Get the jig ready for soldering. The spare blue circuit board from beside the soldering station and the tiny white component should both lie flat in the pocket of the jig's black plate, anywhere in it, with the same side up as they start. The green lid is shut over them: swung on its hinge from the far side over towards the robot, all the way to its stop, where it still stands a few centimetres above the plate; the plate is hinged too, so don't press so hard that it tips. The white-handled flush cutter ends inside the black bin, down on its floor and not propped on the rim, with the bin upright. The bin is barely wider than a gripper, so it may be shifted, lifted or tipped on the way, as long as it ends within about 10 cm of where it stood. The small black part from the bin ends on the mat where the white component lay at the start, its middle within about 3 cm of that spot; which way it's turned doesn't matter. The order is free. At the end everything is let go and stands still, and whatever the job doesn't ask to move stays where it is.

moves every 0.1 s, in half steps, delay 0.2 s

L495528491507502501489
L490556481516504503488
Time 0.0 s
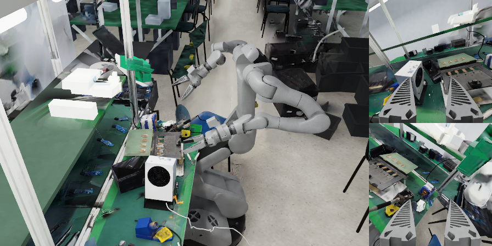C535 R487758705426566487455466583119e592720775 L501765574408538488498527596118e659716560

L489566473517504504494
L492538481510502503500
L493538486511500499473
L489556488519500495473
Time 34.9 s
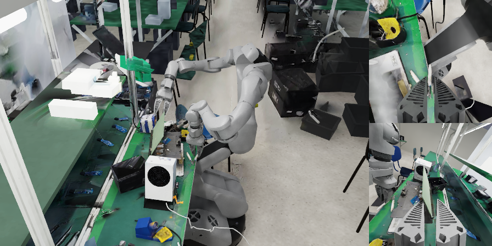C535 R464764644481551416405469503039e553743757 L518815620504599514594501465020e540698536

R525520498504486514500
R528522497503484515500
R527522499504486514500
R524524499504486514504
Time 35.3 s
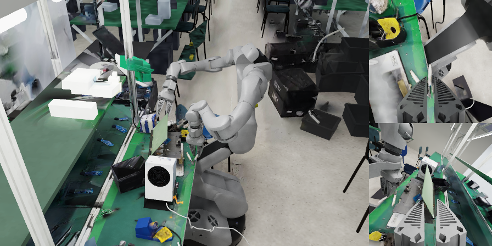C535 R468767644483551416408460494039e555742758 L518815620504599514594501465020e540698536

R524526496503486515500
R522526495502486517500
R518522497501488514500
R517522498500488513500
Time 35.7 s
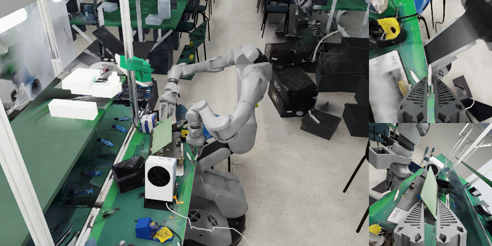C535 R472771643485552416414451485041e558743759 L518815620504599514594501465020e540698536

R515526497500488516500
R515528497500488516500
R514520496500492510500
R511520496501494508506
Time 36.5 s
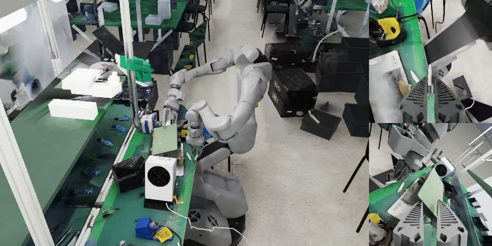C535 R477781643487551415426438474046e562745759 L518815620504599514594501465020e540698536

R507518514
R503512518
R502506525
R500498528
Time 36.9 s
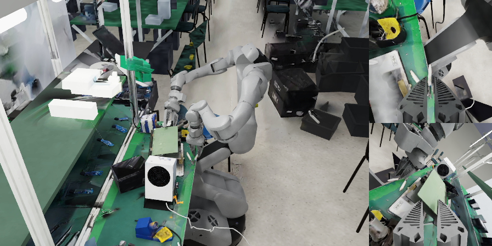C535 R478784645488550414429436472046e564745759 L518815620504599514594501465020e540698536

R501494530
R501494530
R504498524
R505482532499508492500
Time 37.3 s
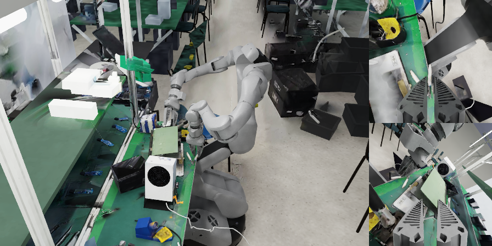C535 R477784650487550414429435473046e565743761 L518815620504599514594501465020e540698536

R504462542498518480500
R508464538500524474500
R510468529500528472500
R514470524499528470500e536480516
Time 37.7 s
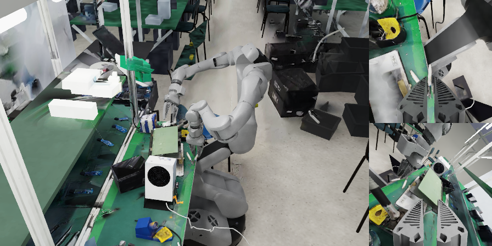C535 R476777657483550415422441481046e568737766 L518815620504599514594501465020e540698536

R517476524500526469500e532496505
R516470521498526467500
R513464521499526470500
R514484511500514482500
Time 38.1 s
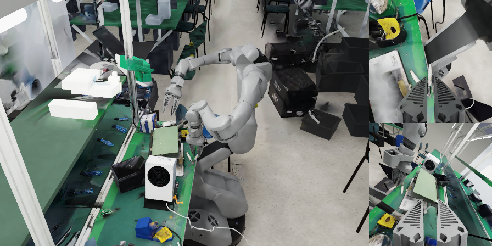C535 R475768663476553419410457499046e574732770 L518815620504599514594501465020e540698536

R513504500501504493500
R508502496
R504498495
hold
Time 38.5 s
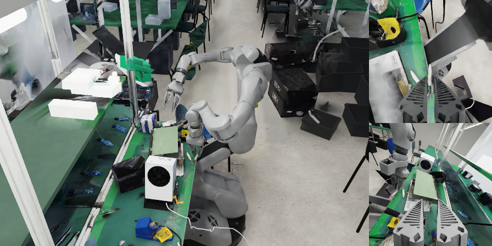C535 R477765666474556421406467508046e576731771 L518815620504599514594501465020e540698536

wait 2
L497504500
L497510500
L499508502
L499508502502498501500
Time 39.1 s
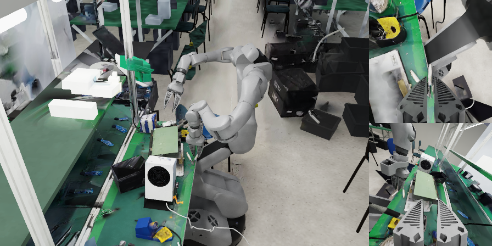C535 R477765665474555421406467508046e576731771 L517816619504599514594501466020e540698536

L496510502
L499508502
L497508500
L497510500
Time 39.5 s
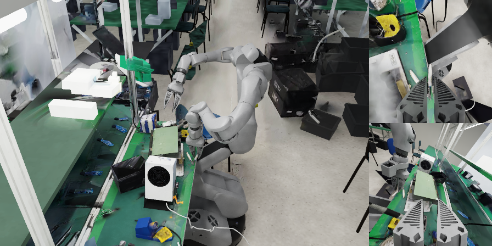C535 R477764665474555421406467508046e576731771 L517818619504599515594501466020e541699536

L499510502
L499504502499500502480
L499502502499500502480
L499500502500500500489
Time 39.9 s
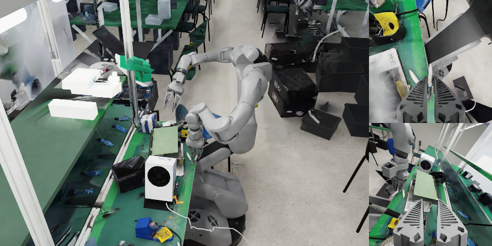C535 R477764665474555421406467508046e576731771 L517819619504599515594501467016e541700537

L499500502500500500489
L500500500500500500489
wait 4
L498454499503498500490
L497406497506496499490
L490384490510488500490
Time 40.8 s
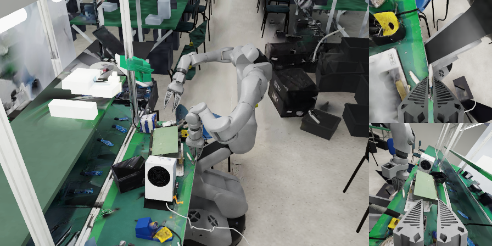C535 R477764665474555421406467508046e576731771 L517818620504599515594501467012e541699536

L489384485513482500490
L487390479518476500490
L484392479523474498490
L467412483518468497490
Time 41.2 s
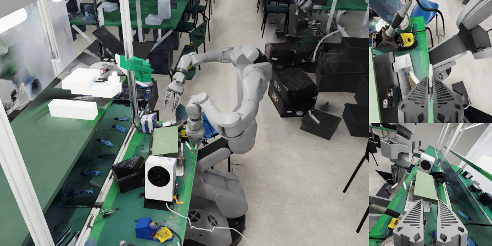C535 R477764665474555421406467508046e576731771 L516795619503597524597503476012e551688529

L452430489512464495490
L440452495504462493490
L433466499499462492490
L432478507496464489490
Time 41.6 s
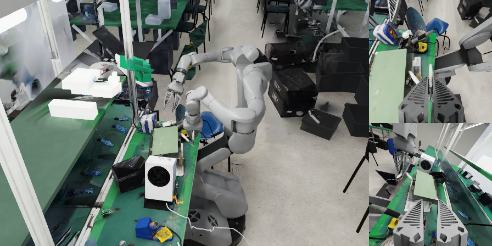C535 R477764665474555421406467508046e576731771 L510779617500593536600500499012e562681525

L431486511495464488490
L437492513493468486490
L446500512492472488490
L449504515492472488490
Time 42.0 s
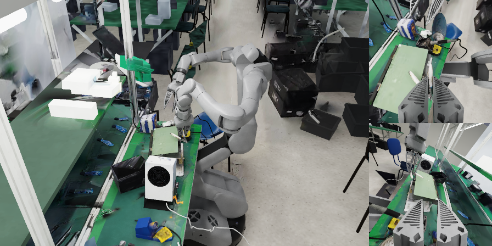C535 R477764665474555421406467508046e576731771 L497774618499594534596492525012e550679530

L437498513490472490490
L417486510491468492490
L416490508491466492490
L416492501489466494490
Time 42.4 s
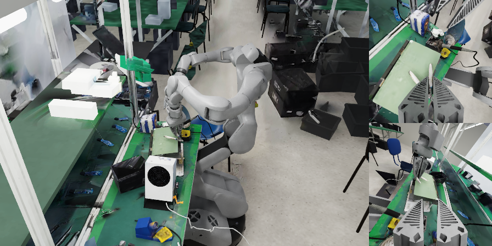C535 R477764665474555421406467508046e576731771 L488777620503596528587484546012e536674541

L421494495488466493490e453454576
L423494483489464494490e464458569
L417488478490464500490
L427490466489466501490
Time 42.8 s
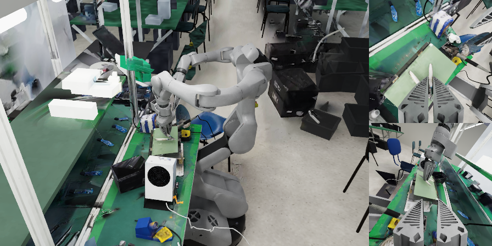C535 R477764665474555421406467508046e576731771 L474777619504597522571482568011e526666554

L437492456490468502490
L452492463493478502490
L459490459495480503490e503466521
L466492446493478505490e510462513
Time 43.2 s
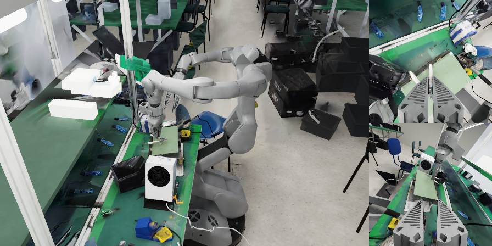C535 R477764665474555421406467508046e576731771 L462776612500599516553487583011e523661563

L449478445494478511490
L465484466496486507490
L476490460496488507490
L477492443495486509490e516478487
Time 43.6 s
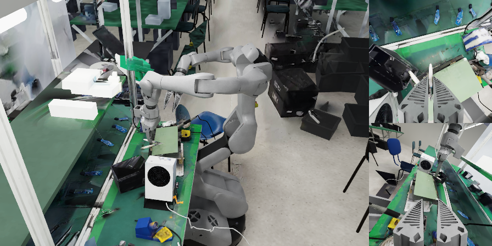C535 R477764665474555421406467508046e576731771 L455776602495599511541492591011e523657565

L475492430494482508490e519476487
L476482463496488507490
L479488457496490507490
L477494443495488509490
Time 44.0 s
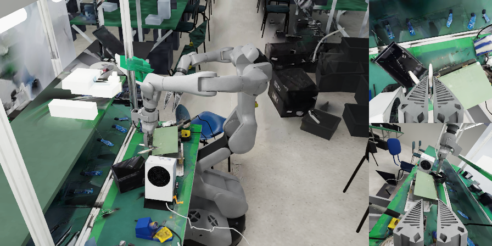C535 R477764665474555421406467508046e576731771 L452775591490599506532498595011e526654562

L475496430495484509490
L483494455498488506490
L480496455498488506490e506492499
L472498443494486508490e504494498
